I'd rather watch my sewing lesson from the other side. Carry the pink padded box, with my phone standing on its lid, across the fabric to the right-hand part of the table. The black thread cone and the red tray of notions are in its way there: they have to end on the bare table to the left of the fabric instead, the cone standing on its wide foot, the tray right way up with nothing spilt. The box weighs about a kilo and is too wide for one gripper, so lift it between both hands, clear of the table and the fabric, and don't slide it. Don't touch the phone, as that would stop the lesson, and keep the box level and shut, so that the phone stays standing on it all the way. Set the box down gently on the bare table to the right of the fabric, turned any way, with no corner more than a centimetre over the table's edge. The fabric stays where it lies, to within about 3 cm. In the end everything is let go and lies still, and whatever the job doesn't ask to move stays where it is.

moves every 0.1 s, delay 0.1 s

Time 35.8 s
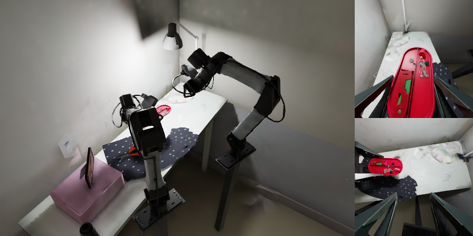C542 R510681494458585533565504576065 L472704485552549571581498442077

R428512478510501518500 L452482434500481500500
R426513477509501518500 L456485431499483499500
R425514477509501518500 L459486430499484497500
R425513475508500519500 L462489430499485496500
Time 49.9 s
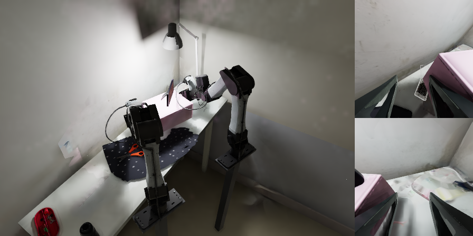C542 R507718549435543562572509569062 L444718504469542585592492538062

R478478498497469515500 L613437589524526492500
R477480498496469514500 L617436587524526491500
R474482496496468514500 L619436582524527491500
R469482493495468514500 L620435577524527490500
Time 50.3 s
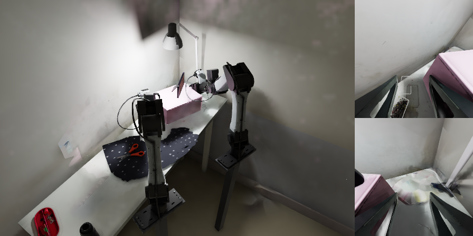C542 R522717565438543566575510565062 L458717523473542587594492533062

R461483489497467515500 L617436568525526490500
R456484486499467515500 L616438561525526489500
R446497475498466515500 L607445549527525489500
R438509465497466514500 L601451540528524489500
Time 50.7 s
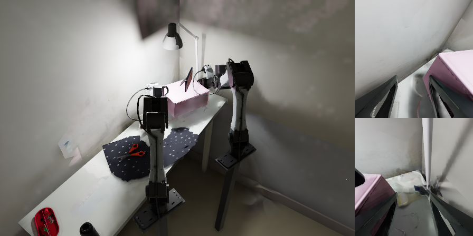C542 R534718577440542568577509563062 L467718537477541588595492529062

R432514457496465514500 L594456531527524489500
R430513454496466515500 L592454530528523489500
R430507452497466515500 L592448529529523489500
R430504452497466515500 L592445528530523489500
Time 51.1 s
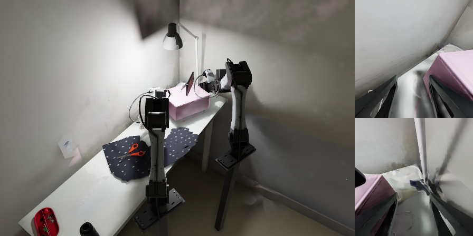C542 R535727578440544567577511563062 L469727539477544587595492529062

R429503452497466515500 L592443528530523489500
R429503452497466515500 L592443527530523490500
R429505452496466515500 L592444527530523490500
R429509451495466515500 L592446527529524490500
